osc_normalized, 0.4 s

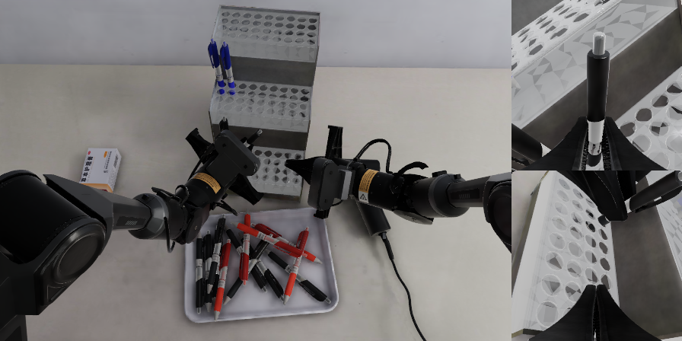R 424 -38 75, 46 80 -38, 74 -11 66, 0. L 444 56 98, 85 -40 -35, -52 -72 -45, 10. Camera 12 5 718, 52 4 -85, 4 -100 -2

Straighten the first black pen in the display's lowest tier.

[0.000, -0.003, -0.001, 0.004, 0.000, -0.003, 1.00, 0.033, 0.045, 0.027, -0.344, 0.129, 0.277, 1.00]
